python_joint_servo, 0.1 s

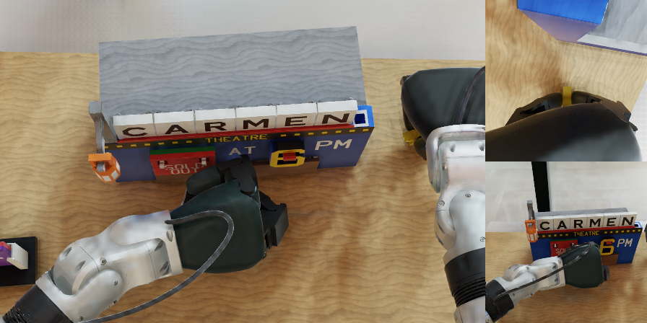R joints -61 -38 56 51 -26 11 14, 428 -199 98, -3 11 -99, 97 26 0, 9, tips -25 73 122, -24 89 121, -58 39 54. L joints -47 31 -50 13 92 -20 25, 359 -4 112, 69 -11 -71, -17 -98 -2, 15, tips 12 70 123, 11 88 122, 46 35 50. Camera 144 -8 880, 31 0 -95, 2 -100 0
right.servo_j([-1.060, -0.663, 0.980, 0.895, -0.446, 0.190, 0.247])
right.gripper.move(0.009)
right.move_thumb(-0.025, 0.073, 0.122)
right.move_index(-0.024, 0.089, 0.121)
right.move_middle(-0.058, 0.039, 0.054)
left.servo_j([-0.822, 0.539, -0.877, 0.231, 1.605, -0.343, 0.431])
left.gripper.move(0.015)
left.move_thumb(0.012, 0.070, 0.123)
left.move_index(0.011, 0.088, 0.122)
left.move_middle(0.046, 0.035, 0.050)

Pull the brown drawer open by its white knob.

right.gripper.move(0.000)
left.servo_j([-0.793, 0.554, -0.874, 0.170, 1.602, -0.336, 0.394])
left.gripper.move(0.000)
